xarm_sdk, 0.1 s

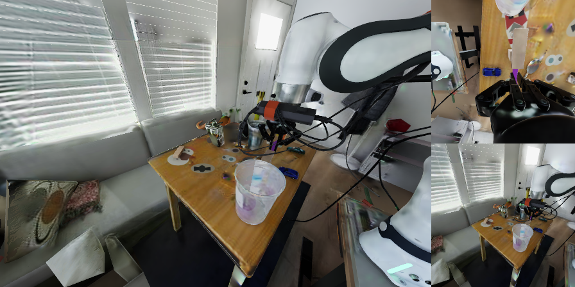R 441 63 102, 0 0 -100, 100 1 0, 13. Camera 392 505 371, 47 -70 -54, -83 -56 1
arm.set_servo_cartesian([441.5, 63.4, 102.3, 179.8, -0.2, 90.4])
arm.set_gripper_position(129)

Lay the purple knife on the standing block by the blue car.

arm.set_servo_cartesian([438.8, 62.5, 99.7, 180.1, -0.1, 90.2])
arm.set_gripper_position(2)
